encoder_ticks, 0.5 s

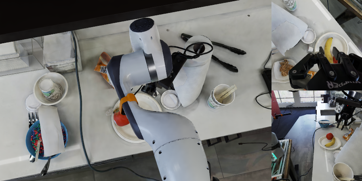R joints -3 18 -11 -90 -4 92 -47, 555 -151 216, -31 -7 -95, -53 84 12, 35. Camera 308 51 1199, 27 -12 -95, -43 -90 0
2016,2251,1927,1027,2003,3091,1516,35

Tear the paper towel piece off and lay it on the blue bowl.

2004,2339,1925,1161,1986,3029,1455,34
